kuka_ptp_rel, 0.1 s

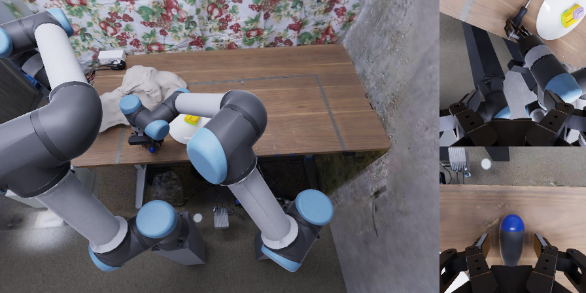R joints -134 -51 85 -124 -90 226, 383 342 30, 0 0 -100, 0 100 0, 58. L joints -153 -71 72 -51 -111 7, 388 500 322, -37 -59 -72, 55 -76 35, 84. Camera -188 48 968, 50 -1 -87, -7 -100 -2

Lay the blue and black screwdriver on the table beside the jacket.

R: PTP_REL {A1 0.00, A2 -0.27, A3 -0.19, A4 0.47, A5 0.00, A6 0.00}
R: GRIP(58.1)
L: GRIP(84.8)
